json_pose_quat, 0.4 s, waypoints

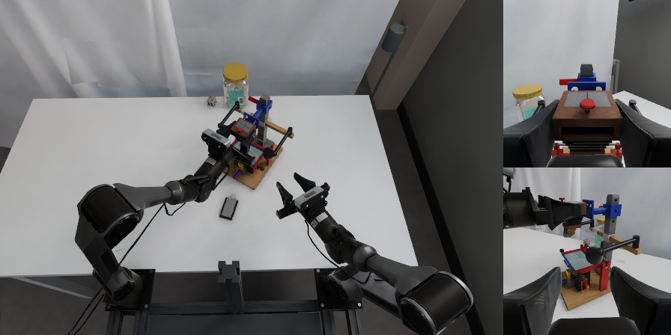R 248 -150 196, 85 51 -12, 52 -86 -1, 51. L 393 -22 240, 84 -54 2, -54 -84 0, 56. Camera -142 -38 951, 50 -1 -87, -1 -100 1
{"right": {"position": [0.248, -0.150, 0.196], "rotation": [0.180, -0.722, -0.198, -0.638], "gripper": 0.051}, "left": {"position": [0.393, -0.022, 0.240], "rotation": [0.200, 0.673, -0.197, 0.684], "gripper": 0.056}}

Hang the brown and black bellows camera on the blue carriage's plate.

{"right": {"rotation": [0.180, -0.727, -0.195, -0.633], "gripper": 0.052}, "left": {"position": [0.399, -0.026, 0.240], "rotation": [0.207, 0.674, -0.197, 0.681], "gripper": 0.015}}
